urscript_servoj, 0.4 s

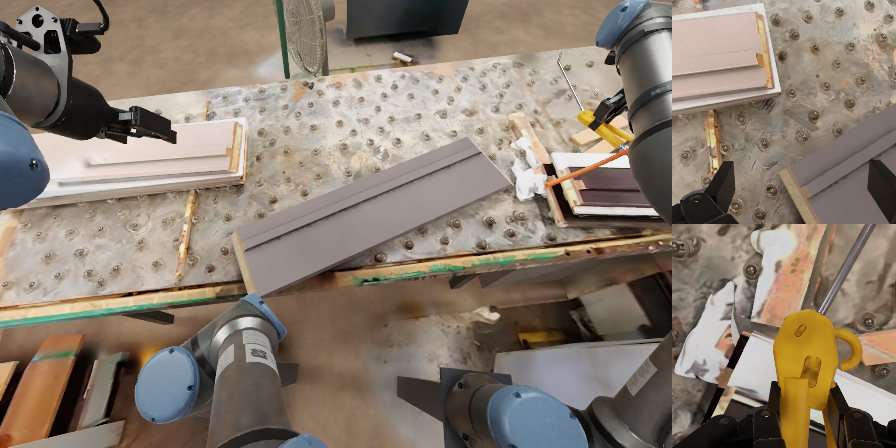R joints -105 -133 -51 -87 90 -44, 716 -640 196, -1 0 -100, 47 -88 0, 32. L joints -45 -54 -111 -85 69 39, 376 366 419, 47 -3 -88, 2 -100 4, 87. Camera 58 -4 766, 45 8 -89, 10 -99 -4
servoj([-1.8395, -2.3175, -0.8829, -1.5177, 1.5725, -0.7749]) # right
rq_move(162) # right
servoj([-0.7799, -0.9498, -1.9374, -1.4846, 1.2108, 0.6864]) # left
rq_move(0) # left

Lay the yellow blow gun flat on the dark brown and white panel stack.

servoj([-1.9491, -2.2682, -0.9615, -1.4857, 1.5768, -0.1788]) # right
rq_move(255) # right
